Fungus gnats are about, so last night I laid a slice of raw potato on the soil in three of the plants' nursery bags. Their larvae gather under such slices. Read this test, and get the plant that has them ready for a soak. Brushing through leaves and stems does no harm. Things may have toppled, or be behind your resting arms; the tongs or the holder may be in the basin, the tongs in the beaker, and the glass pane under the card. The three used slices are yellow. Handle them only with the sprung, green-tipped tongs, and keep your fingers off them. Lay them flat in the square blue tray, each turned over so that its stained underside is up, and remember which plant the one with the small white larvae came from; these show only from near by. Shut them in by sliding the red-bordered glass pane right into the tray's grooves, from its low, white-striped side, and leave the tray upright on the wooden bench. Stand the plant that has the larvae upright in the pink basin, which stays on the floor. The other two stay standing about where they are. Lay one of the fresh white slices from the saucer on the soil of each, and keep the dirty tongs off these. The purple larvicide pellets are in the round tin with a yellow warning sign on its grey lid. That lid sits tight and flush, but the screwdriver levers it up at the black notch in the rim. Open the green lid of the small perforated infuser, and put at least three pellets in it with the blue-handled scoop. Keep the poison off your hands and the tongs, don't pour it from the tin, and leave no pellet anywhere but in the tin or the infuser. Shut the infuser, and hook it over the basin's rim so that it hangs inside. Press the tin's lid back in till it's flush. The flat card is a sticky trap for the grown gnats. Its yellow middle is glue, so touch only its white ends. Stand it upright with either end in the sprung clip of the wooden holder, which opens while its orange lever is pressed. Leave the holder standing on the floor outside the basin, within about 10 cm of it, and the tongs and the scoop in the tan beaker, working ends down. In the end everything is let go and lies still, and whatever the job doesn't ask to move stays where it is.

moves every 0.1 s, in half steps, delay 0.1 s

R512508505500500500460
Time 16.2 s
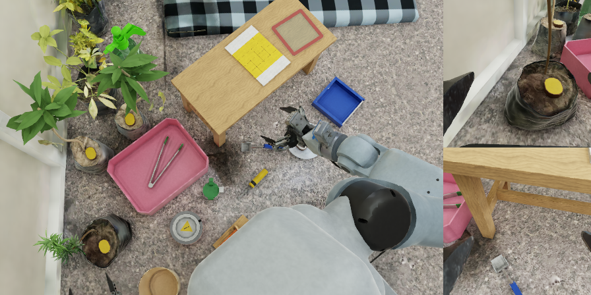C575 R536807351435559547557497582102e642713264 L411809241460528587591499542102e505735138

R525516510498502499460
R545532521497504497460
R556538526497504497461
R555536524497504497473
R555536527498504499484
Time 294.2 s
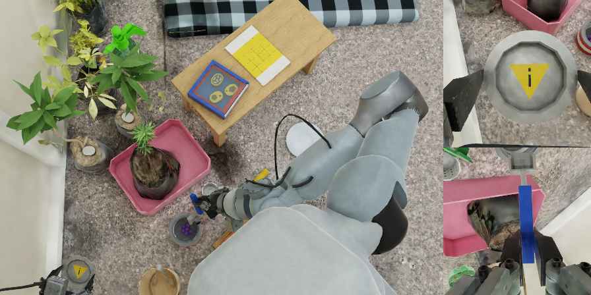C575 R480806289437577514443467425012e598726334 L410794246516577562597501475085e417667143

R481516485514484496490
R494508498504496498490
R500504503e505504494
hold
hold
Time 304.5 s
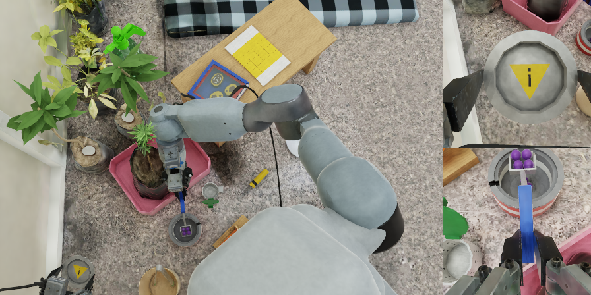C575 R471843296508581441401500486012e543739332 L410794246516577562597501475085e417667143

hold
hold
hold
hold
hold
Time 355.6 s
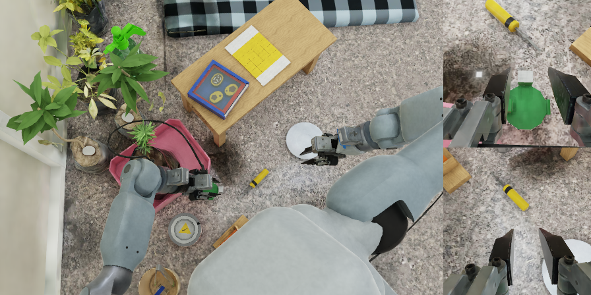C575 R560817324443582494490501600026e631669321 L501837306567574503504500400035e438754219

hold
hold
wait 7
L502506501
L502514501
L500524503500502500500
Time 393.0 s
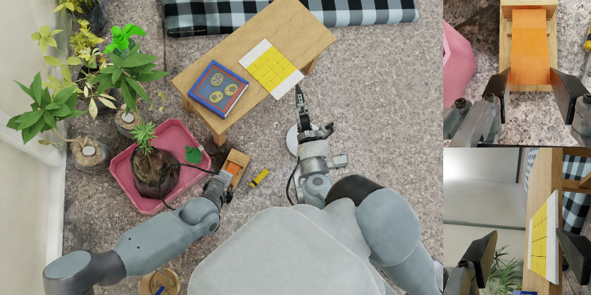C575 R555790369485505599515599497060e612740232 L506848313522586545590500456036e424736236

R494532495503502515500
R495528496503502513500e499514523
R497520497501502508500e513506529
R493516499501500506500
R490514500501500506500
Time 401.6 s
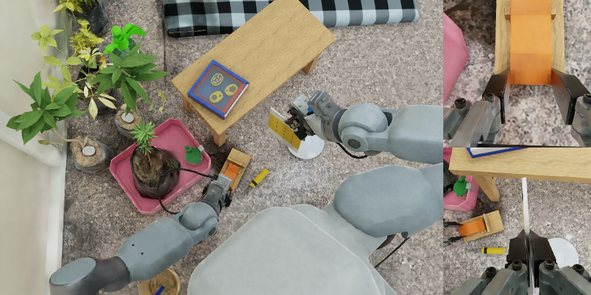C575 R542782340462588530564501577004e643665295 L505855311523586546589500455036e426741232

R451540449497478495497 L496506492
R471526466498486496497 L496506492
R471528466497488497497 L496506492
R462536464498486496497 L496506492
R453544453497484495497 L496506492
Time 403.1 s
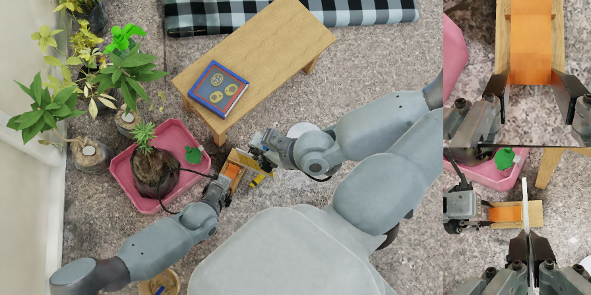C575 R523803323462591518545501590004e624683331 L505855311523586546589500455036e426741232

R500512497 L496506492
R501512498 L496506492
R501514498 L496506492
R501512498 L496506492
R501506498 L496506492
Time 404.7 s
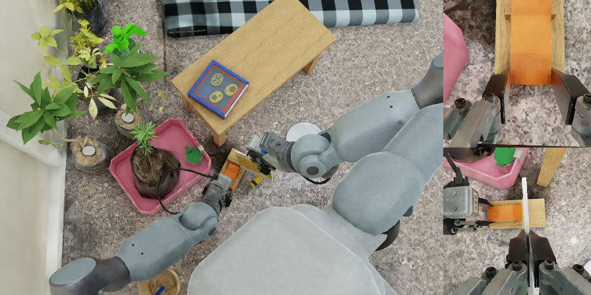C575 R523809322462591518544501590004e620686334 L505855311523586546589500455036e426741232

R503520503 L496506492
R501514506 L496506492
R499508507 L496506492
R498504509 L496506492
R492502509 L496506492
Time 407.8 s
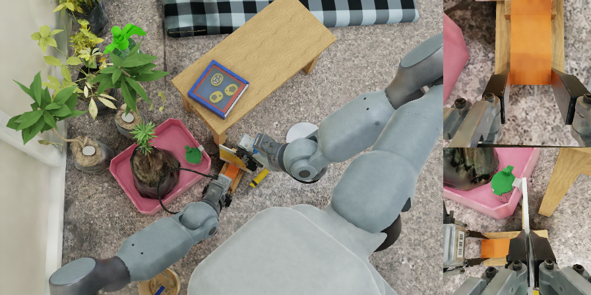C575 R511817329449583524545501590004e611695340 L505854311523586545589500455036e426740232

L502488504
L500494503
L502496501
L502496501
L500496503
L500496503
L502496501
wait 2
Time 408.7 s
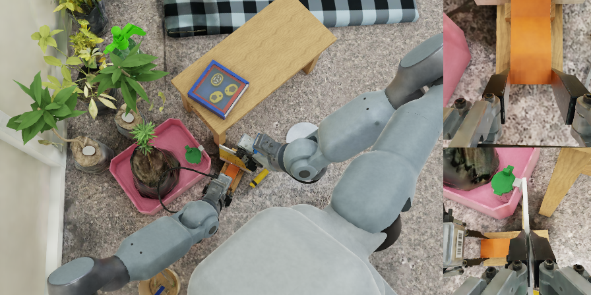C575 R511817329449583524544501590004e611695340 L505853311522587545589500455036e426740232

hold
hold
R500500500502500501527 L500500500500500500520
R500500500502500501527 L500500500500500500520
R500500497500500500522 L498502499499500502517
R500500497500500500507 L497502500499500502505
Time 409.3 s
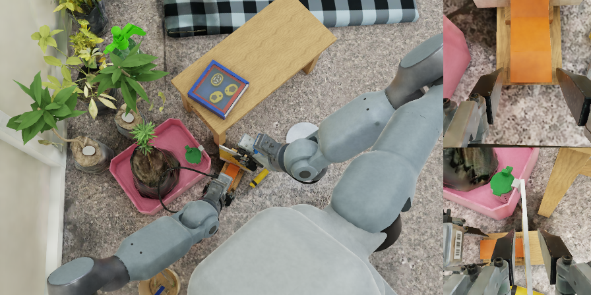C575 R511817329449582525545501589026e611695340 L505853311523587545589500455052e426740232

hold
hold
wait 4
R501494498 L500492497
R505488497 L498486496
R517476496 L498470490
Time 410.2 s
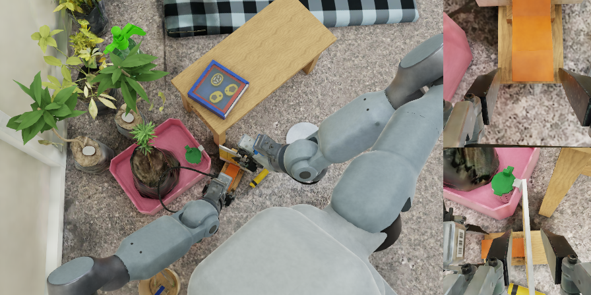C575 R512817328449582525545501589030e612694339 L505852311522587544589500455055e425739232

R524464496 L494460485
R541450500500496503500 L494444482
R557440503499492504500 L495434481
R571452512500492503500 L498434483
R568464515502492504500 L500440484
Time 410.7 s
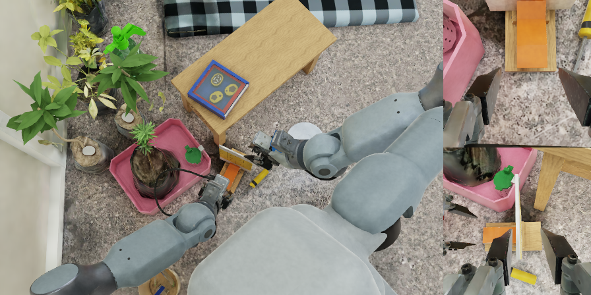C575 R521806328446581522540502591030e624683330 L502841307521587544590501456055e419735229

R568474515503492503500 L500444484e471462504
R573494516503492503500 L497446485e471456510
R575512515503492503500 L497446485
R577522517502492501500 L497454485
R568528515500494500500 L500466487
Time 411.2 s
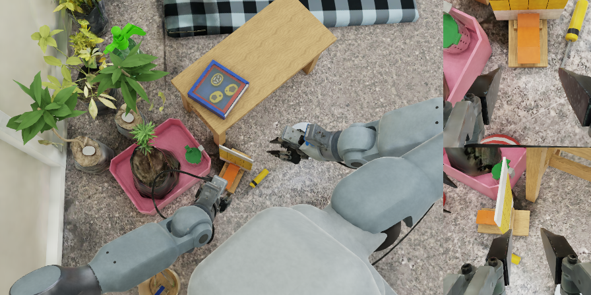C575 R537803330441578518532502595030e635671316 L501828304522587544590500456055e413727229

R555532515503494500500 L501478493e488468518
R546532510 L501486496e488466527
R536528506500496500500 L500490497
R529522506 L502492494
R523516506 L502494494
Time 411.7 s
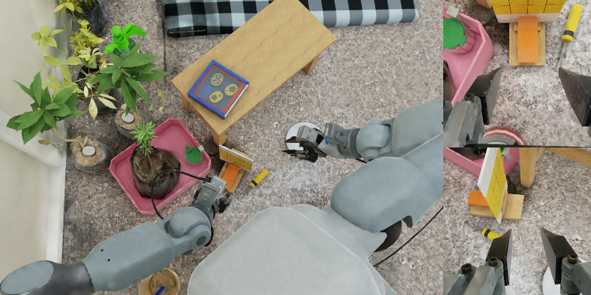C575 R547809332439577516527501596030e635670315 L500823303522587545590500455055e410722231

R517514504500498500500 L501498496e495478519
R513512503 L498500496e497476523
R516514503
R514514501501498498500 L501500496
R513514503 L504500495
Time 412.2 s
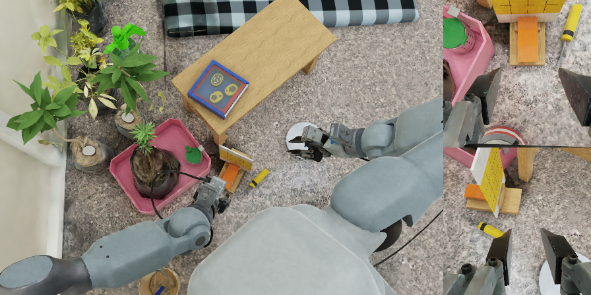C575 R551812332438577515526501597030e635671317 L500823303522587545590500455055e410719234

R512510505 Le499486514
R510506503 Le499486514
R506504502
R503502503
hold
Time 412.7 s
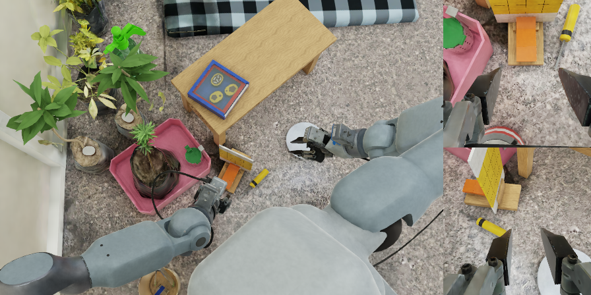C575 R552813332438577515525501597030e634672318 L501823302522587544589500455055e410718235

R503502503
R503502503
hold
hold
hold
hold
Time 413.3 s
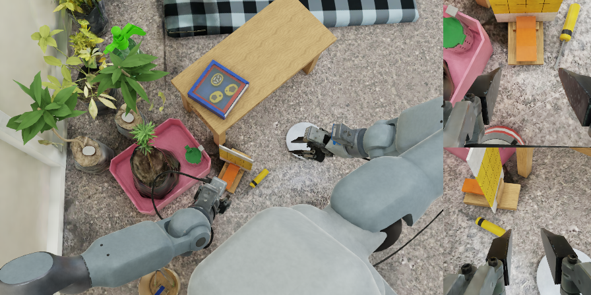C575 R552814333439577515525501597030e634672318 L500823302522587544589500455055e410717235

hold
hold
hold
hold
hold
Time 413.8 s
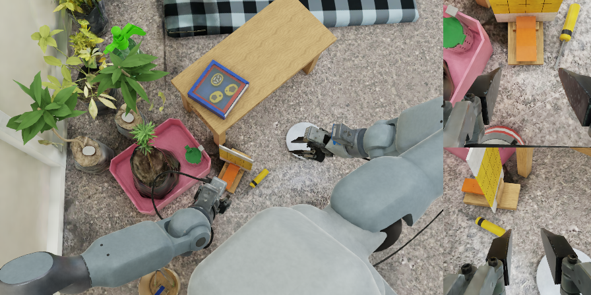C575 R552814333439577516525501597030e634672318 L501823302522587544589500455055e410717235

hold
hold
hold
hold
hold
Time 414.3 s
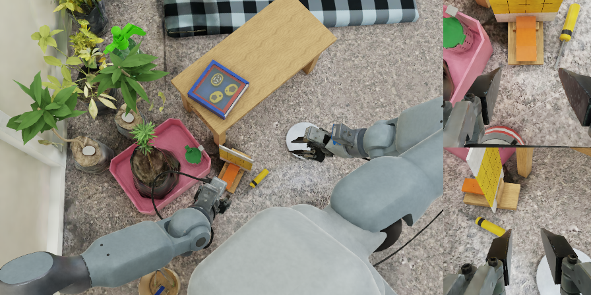C575 R552814333439577516525501597030e634672318 L501823302522587544589500455055e410717235

done
